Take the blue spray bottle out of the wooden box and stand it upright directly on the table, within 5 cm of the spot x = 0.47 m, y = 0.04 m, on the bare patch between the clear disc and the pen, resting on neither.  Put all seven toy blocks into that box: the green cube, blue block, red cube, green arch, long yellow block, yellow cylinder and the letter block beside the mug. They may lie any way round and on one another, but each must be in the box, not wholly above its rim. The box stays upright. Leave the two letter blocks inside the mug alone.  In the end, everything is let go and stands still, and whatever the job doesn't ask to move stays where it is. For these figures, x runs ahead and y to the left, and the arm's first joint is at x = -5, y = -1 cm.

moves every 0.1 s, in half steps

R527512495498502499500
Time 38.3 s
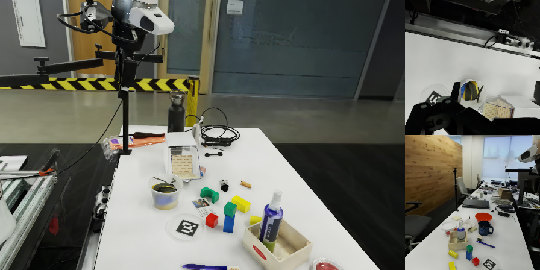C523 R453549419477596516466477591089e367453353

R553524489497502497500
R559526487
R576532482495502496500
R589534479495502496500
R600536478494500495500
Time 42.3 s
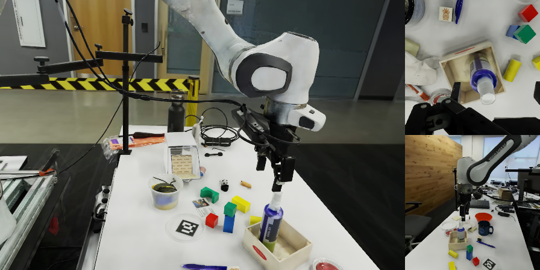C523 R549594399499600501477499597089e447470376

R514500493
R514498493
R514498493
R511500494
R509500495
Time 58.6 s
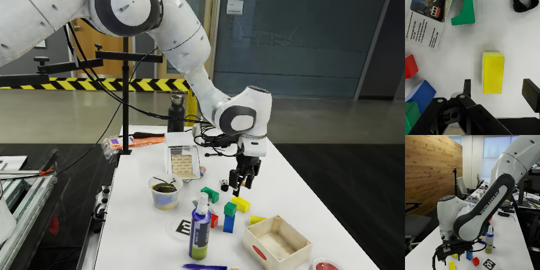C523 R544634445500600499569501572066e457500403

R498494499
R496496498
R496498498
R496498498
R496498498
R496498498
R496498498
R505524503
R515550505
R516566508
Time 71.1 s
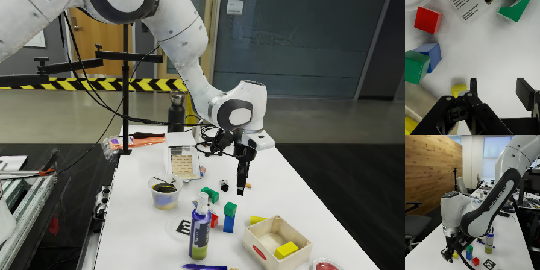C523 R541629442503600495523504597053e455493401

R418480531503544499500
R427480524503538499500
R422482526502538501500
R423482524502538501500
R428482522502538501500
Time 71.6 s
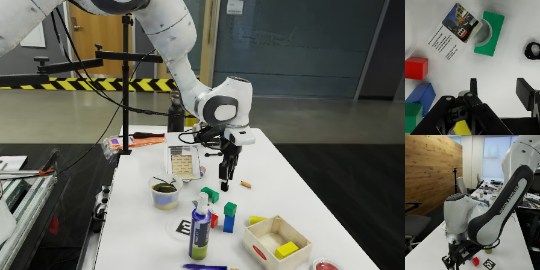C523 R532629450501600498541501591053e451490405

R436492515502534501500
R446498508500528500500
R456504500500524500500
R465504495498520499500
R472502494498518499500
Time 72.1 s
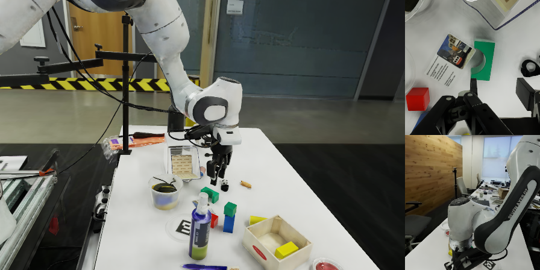C523 R524631455500600500552500585053e448489407

R474502495498516499500
R476504495498516499500
R477506498498514499500
R477508498498514499500
R482506496498512499500
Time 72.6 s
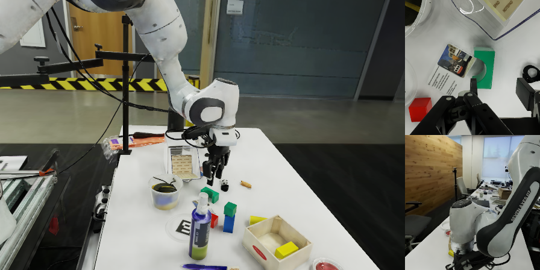C523 R521633456499600501556500583053e447489408

R485504493498510499500
R488502492498510499500
R489500491498508499500
R489500491496508498500
R489498491496508498500
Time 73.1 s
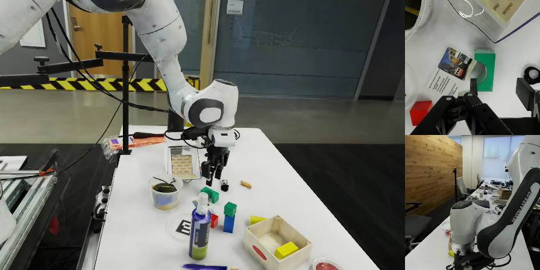C523 R520633456499600501558500581053e447490408

R491498491496506498500
R494496495
R495494497
R497492497
R499492497
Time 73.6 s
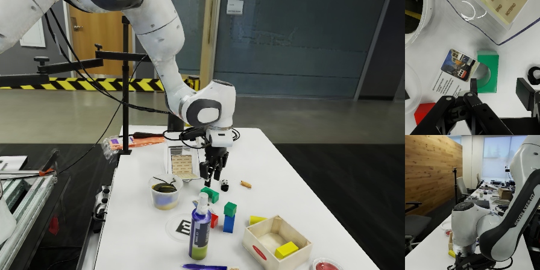C523 R519634455500600499560500580053e446489410

R499492497
R498494499
R498496499
hold
hold
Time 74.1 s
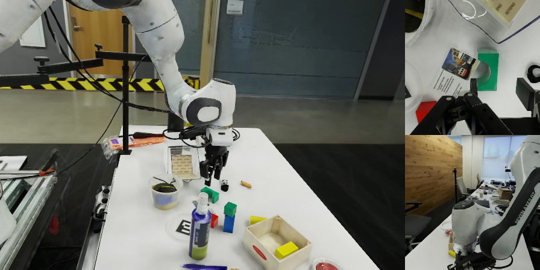C523 R520633455500600499560500580053e446489409

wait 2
R507526508
R517552512
R517570512
R517584515
R516578514
R514566513
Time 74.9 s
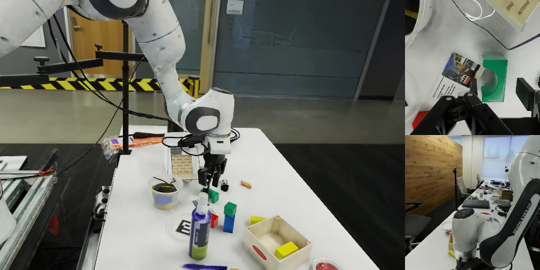C523 R519640454500600498560502580053e448493411

R516546514
R517530515
R518520517
R518516517
R516518514504500500460
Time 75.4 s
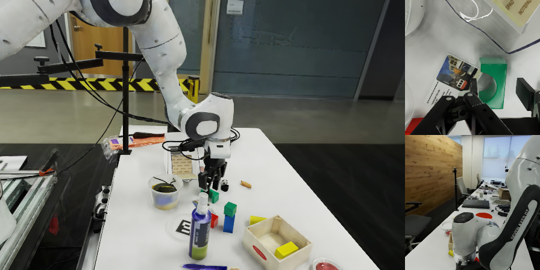C523 R520644455500600499560501580051e449497412

R510516507502500501460
R505512503502498501460
R502506501500498500461
R499500502500498500471
R497496501500498500481
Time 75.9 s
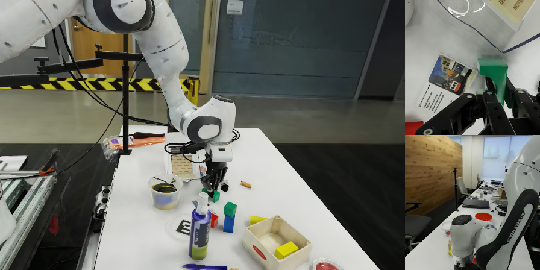C523 R521647456500600500561500580017e450499412

R488480492500498500484
R479464484500498500484
R481430485500500500484
R481396485
R483368488
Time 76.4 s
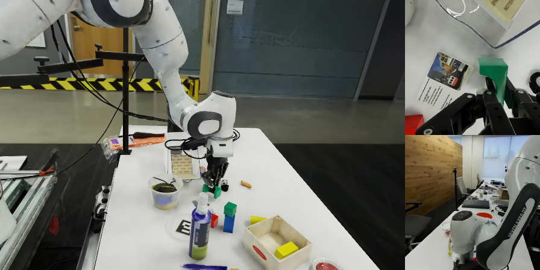C523 R522641457501600501560498580017e449496411

R484354486
R478386481496500505490
R471426476494500504490
R469464472494498504490
R469486472492498503490
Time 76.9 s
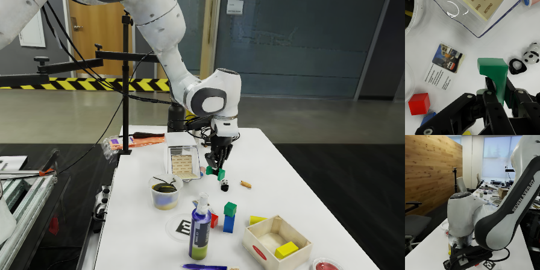C523 R523625458501600503560497580017e445486407

R472492474492500503490
R478490477493500501490
R482486481
R486484487
R493486492
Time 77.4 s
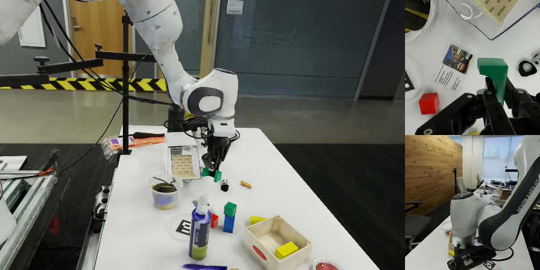C523 R520625456500600500560500580017e443484408

R498492495
hold
R503504499
R504506502
R503506503
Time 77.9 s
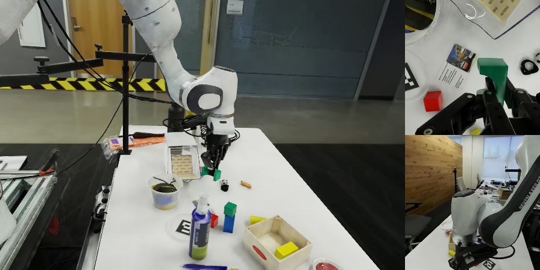C523 R519624455500600500560500580017e443483407

R503504503
R503504503
R503504503
R503504503
R503504503
R503504503
R525504489504486502490
R546504477506474501490
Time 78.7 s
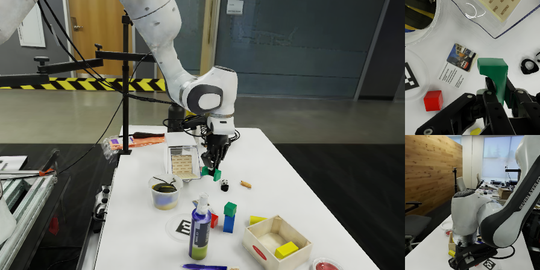C523 R520624454500600499558500581017e443483406

R568502461509460500490
R584502451512452499490
R591502449513448500490
R592504454514446498490
R590506458514446498490
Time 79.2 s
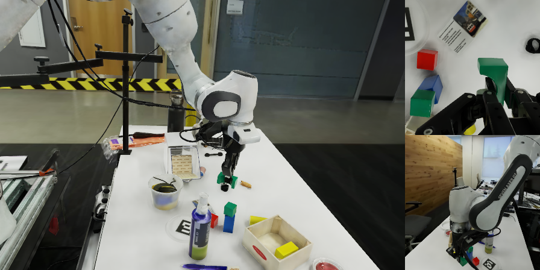C523 R532623445500600504538496593017e450484399

R587506459514444498490
R582506456512444497490
R579506453512444497490
R574504448513446495490
R570504444513446495490
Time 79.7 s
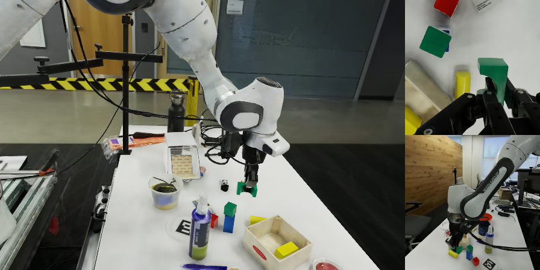C523 R547623433500599512504488599017e459489388

R564504437513446495490
R561504433514444493490
R560502431514444493490
R561502429515446491490
R563504430513446491490
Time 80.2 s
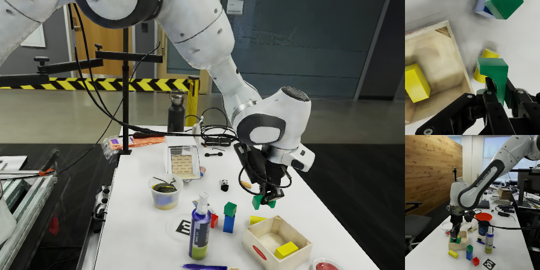C523 R557623419500598518472482594017e464492376

R565508431513446491490
R558534441513452491490
R553556452513458491490
R542566466510466492490
R529574485509476495490
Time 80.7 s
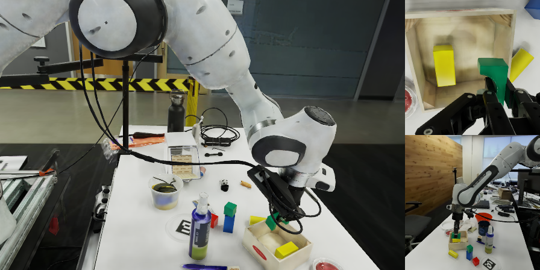C523 R564629407499597523450479584017e468499367

R521568497506484496490
R517558506506490496490
R517548506504492495490
R518538504503494495490
R520530500503494493490
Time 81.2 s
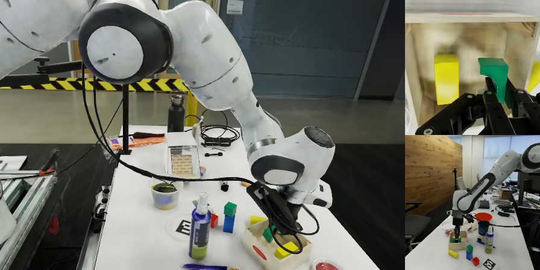C523 R563639407496597524447478582017e471507366

R520526500503494493490
R517526501503494493490
R517524501503496493490
R517518501503496493490
R519512502503496495490
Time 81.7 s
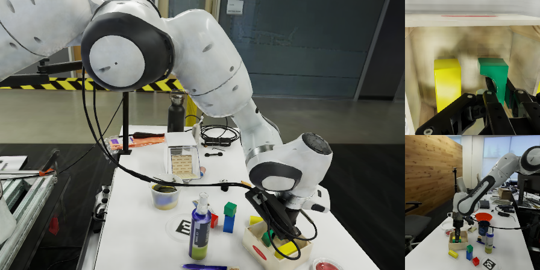C523 R563642407497597525447477582017e472509366

R519508502503494495490
R519504502503494495490
R517510501503494495490
R515516500503494495490
R513516501503496495514
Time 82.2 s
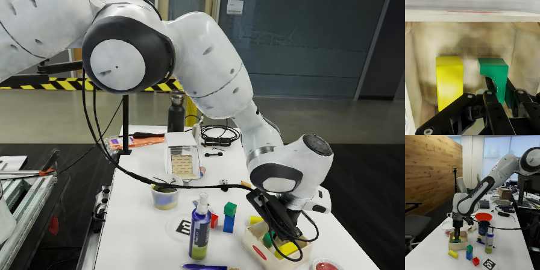C523 R564643407497597525446478581017e472510366

R511512501502498496509
R511508501502498496509
R513504501
R511504501
R511504501
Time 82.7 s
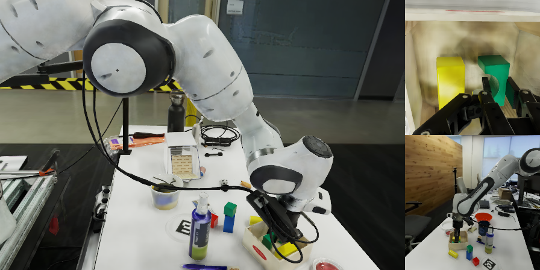C523 R564643407498597525446478581025e472511366

R508504502
R506504501
R504502502
hold
hold
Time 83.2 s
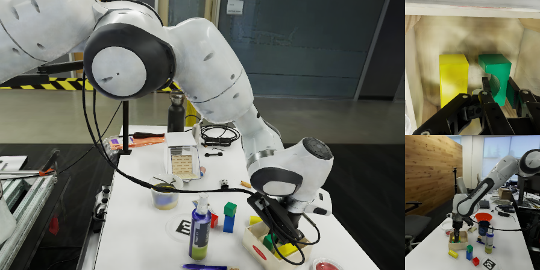C523 R565644407499597525445478580025e472512366

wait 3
R489484499
R479470497
R480450495
R480430495
R474408479496488498500
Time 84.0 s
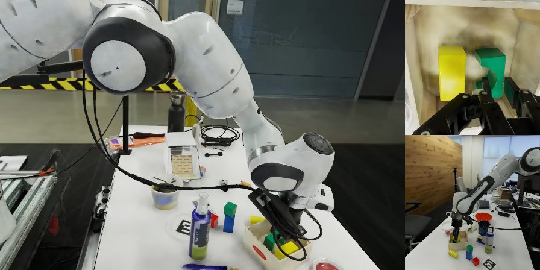C523 R567640407501597526444479580025e472509366

R465394462495478497500
R448412441491466496540
R433434425488458497540
R424462417484452497539
R419478417484450497529
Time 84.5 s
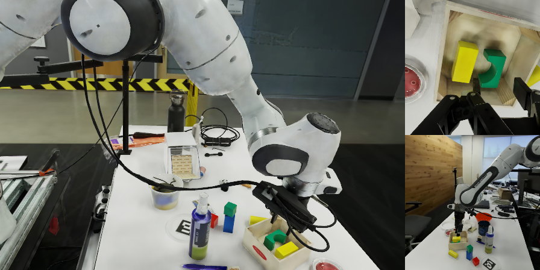C523 R565629400502597523429485569047e468499363

R419486421484450497520
R421486427485450495511
R423484432485448493500
R422480436485448493500
R417480442485448493500
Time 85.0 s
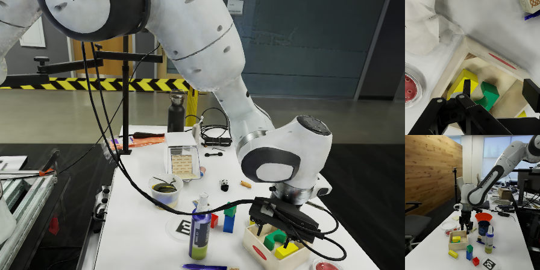C523 R556630388500599515409493542067e465492358

R413478445485448495500
R407478449485448495500
R405478452485448495500
R404478456485450495500
R407480457486454498500
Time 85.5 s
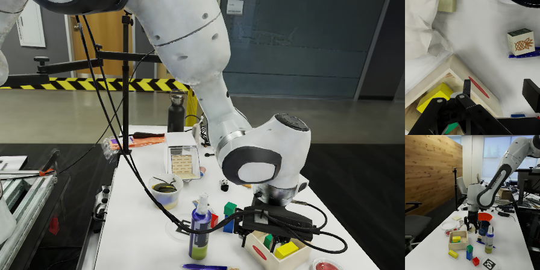C523 R544630381499600507401499512067e461485356

R420480463487464499500
R435488468490472498500
R447496471490478498500
R453502472492480498500
R460502473492484498500
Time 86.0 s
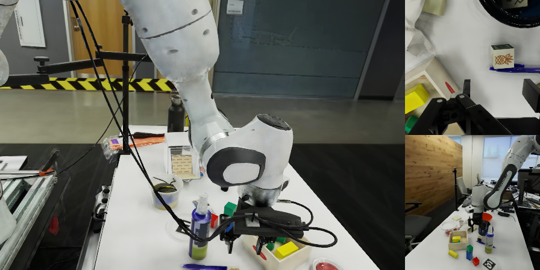C523 R537631378499600503400499496067e459482356

R465502475494486499500
R469500477494488499500
R470500480495488497500
R472502480495488497500
R473500481495490497500
